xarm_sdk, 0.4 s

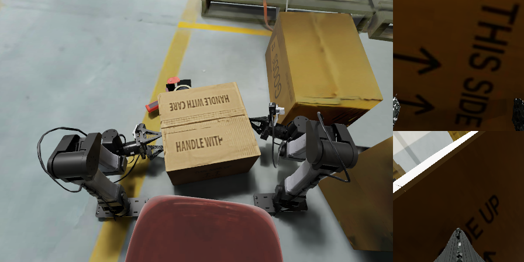R 300 -204 149, 44 90 -3, 76 -39 -53, 0. L 233 154 119, 24 -97 -5, 16 -1 99, 94. Camera -120 11 881, 46 0 -89, -3 -100 -1
right.set_servo_cartesian([299.5, -203.7, 149.4, -93.0, -58.1, -23.7])
right.set_gripper_position(0)
left.set_servo_cartesian([232.6, 154.0, 119.1, 92.8, 8.9, 14.6])
left.set_gripper_position(850)

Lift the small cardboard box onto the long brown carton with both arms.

right.set_servo_cartesian([297.3, -189.9, 150.7, -92.5, -57.4, -24.2])
left.set_servo_cartesian([239.1, 145.9, 119.0, 92.7, 9.1, 16.1])
